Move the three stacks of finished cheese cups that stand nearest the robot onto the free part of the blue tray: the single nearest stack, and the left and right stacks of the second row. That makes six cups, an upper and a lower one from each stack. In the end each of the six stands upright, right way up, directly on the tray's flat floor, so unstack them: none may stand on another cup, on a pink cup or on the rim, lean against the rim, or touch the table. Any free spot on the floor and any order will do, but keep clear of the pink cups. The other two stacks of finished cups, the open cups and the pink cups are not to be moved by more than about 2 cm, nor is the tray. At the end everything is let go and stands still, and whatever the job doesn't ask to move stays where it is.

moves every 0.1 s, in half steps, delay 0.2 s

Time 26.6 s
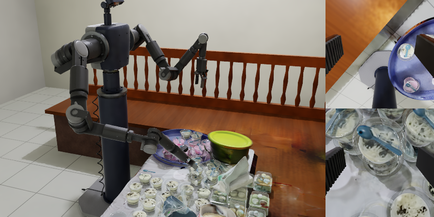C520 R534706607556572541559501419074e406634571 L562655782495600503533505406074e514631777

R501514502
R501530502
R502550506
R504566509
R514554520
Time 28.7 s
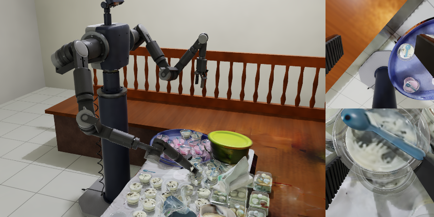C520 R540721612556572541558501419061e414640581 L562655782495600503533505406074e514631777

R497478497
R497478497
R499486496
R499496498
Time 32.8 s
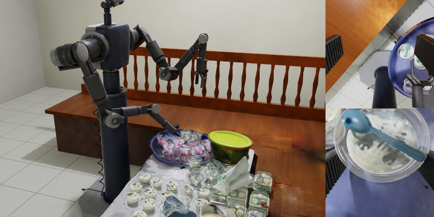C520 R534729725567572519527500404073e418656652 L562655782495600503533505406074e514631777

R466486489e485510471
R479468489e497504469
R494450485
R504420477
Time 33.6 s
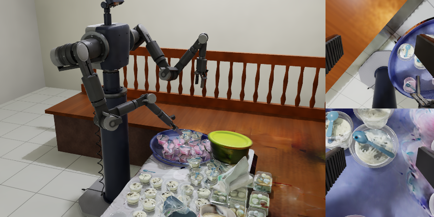C520 R527710718566572519526501404074e416657641 L562655782495600503533505406074e514631777

R505484378500520500500e489502427
R502498369500520500500e487500421
R503498366497520499500
R502502364497522499500
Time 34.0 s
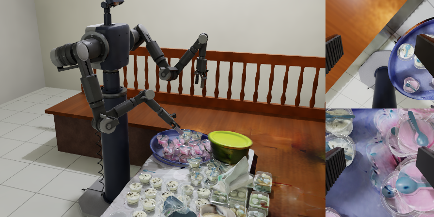C520 R528702697568573511515501401074e415658631 L562655782495600503533505406074e514631777

R502502369500520500500
R499504368500520500500e483488427
R500504365498522501500e487484426
R505508372496518501500
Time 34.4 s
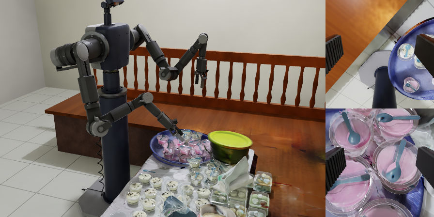C520 R528701671569572501500501400074e411657617 L562655782495600503533505406074e514631777

R509510377497514499500
R508514397499508498500
R507518412498506501500
R506516438e501478452
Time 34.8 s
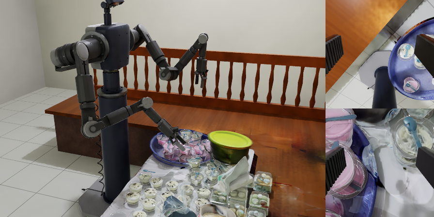C520 R529703646569572492488501401074e407654604 L562655782495600503533505406074e514631777

R507512457e505478457
R504504477
R501500491
hold
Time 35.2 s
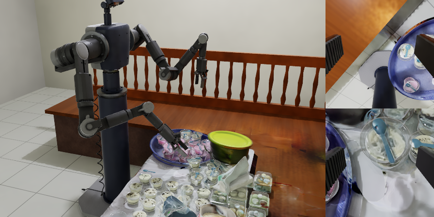C520 R531706635568572490486500401074e407651595 L562655782495600503533505406074e514631777

hold
R502516499
R504530499
R505552496
R507568497
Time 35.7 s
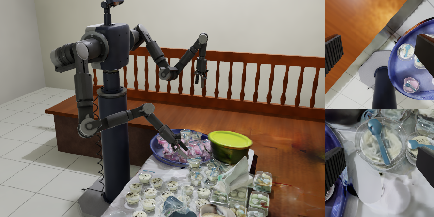C520 R532707634569572490486500401074e407651595 L562655782495600503533505406074e514631777

R518558495
R528540496e522498507
R531522497e527494503
R531510497
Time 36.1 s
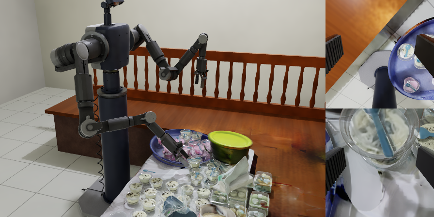C520 R534719633568572490486500401074e407652597 L562655782495600503533505406074e514631777

R516504498500500500495
R506500500502500499495
R503500501500498500494
R500500500500500500494
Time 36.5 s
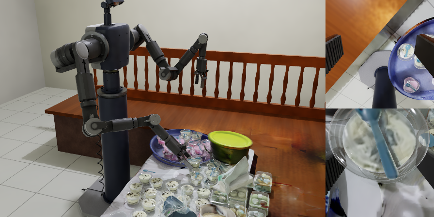C520 R539721633568572490486500401071e411651598 L562655782495600503533505406074e514631777

R500500500500500500494
R500500500500500500494
R500500500500500500494
R500502500500500500495
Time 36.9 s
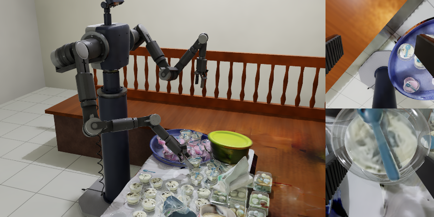C520 R539721633569572491486501401064e411651598 L562655782495600503533505406074e514631777

R500500500500500500494
R499500498500500500507
hold
R498484507
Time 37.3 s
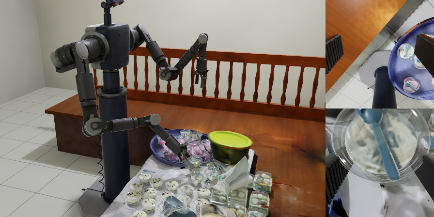C520 R540721633569572491486501401062e411651598 L562655782495600503533505406074e514631777

R496468517
R493440537500496500500
R491420555500492500500
R487418584501482497500
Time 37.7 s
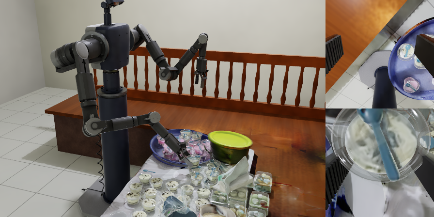C520 R538717634568573490486500401062e412651598 L562655782495600503533505406074e514631777

R481424608501474497500
R475450621499468498500
R476470629501462497500
R471486633502460499500e529486498
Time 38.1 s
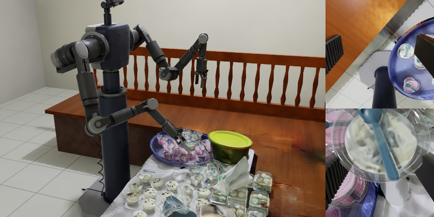C520 R534703653568573500500500400062e415649598 L562655782495600503533505406074e514631777

R472494630500458500500e535484502
R472496630499456498500
R472496630502460499500
R471498633500460500500
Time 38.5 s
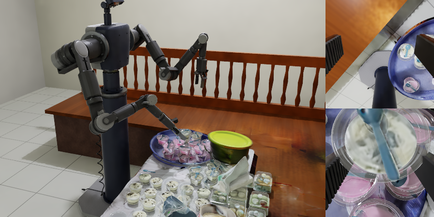C520 R528700681566572522531500405062e421647599 L562655782495600503533505406074e514631777

R474496634500458500500
R473502632502460499500
R474510630502462499500
R473538621500466500500
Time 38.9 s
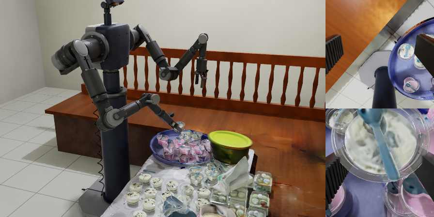C520 R521700708556572541558501419062e429646605 L562655782495600503533505406074e514631777

R479560613500472500500
R478582589500482500500
R484592570500490500500
R484586547
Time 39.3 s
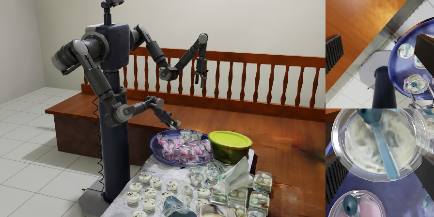C520 R517709732546572553575500434062e435645616 L562655782495600503533505406074e514631777

R488568530
R493548515
R496534506
R499516503
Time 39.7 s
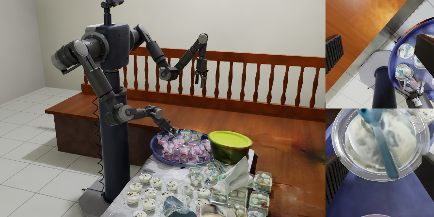C520 R515725740544572554577500437062e434648626 L562655782495600503533505406074e514631777

R498504501
hold
hold
R500502500500500500514
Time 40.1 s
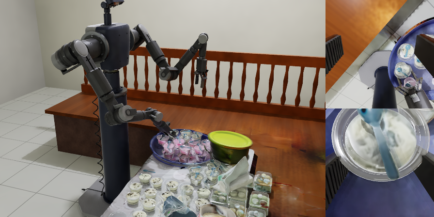C520 R515729740544572553577500436062e434648627 L562655782495600503533505406074e514631777

R501506502500500500514
R493498492500500500511
R485490482
R481486473
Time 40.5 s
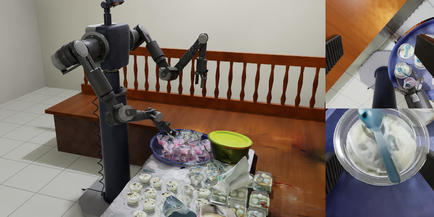C520 R514729740544572554577500437072e434649627 L562655782495600503533505406074e514631777

R479486472
R488468479
R498448490500502500500
R509424478499512503500
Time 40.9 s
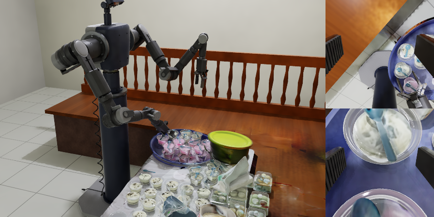C520 R510725736544572554578500437074e431649621 L562655782495600503533505406074e514631777

R514406458500522504500
R524416427498538505500e476512494
R529434401495550508500e474516504
R529458391496556512500
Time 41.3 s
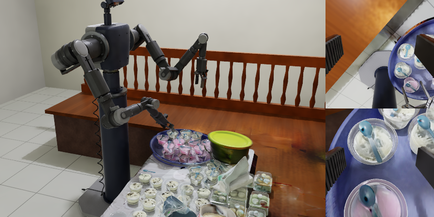C520 R512710728548574547568502427074e430649618 L562655782495600503533505406074e514631777

R533476385496558512500
R530492382496558512500
R531496384496558512500
R533498383499558513500
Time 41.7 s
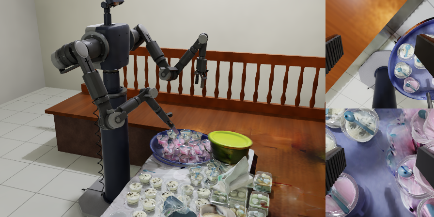C520 R518703703555581520532502405074e427651620 L562655782495600503533505406074e514631777

R533496383501558513500
R532498381501560513500
R534498380503560514500
R535500382507558512500e537480503
